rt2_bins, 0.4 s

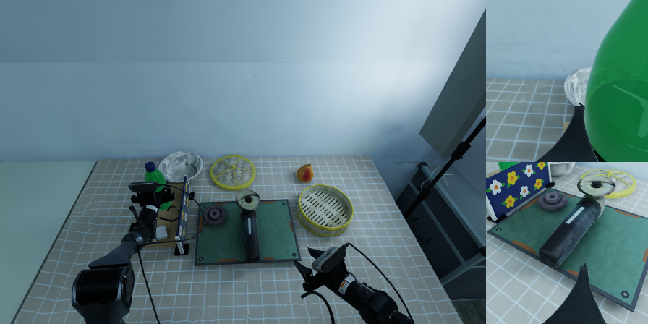R 209 -158 205, 75 51 -43, 56 -83 0, 54. L 507 322 195, 98 4 -21, 4 -100 -1, 64. Camera -109 44 925, 70 -4 -71, -4 -100 1

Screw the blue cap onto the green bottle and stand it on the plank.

0 128 128 128 128 128 128 113 128 128 129 129 127 128 0
